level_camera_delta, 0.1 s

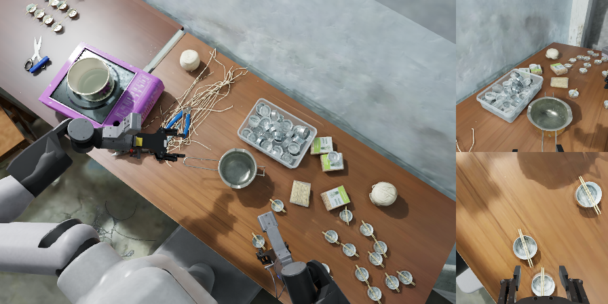R 129 983 -29, -11 97 24, 95 2 33, 54. L -140 857 262, 90 44 3, 3 1 -100, 55. Camera 1034, 0 96 27, 100 0 0

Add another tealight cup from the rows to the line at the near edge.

R566494474501499497499 L500500500500500500502
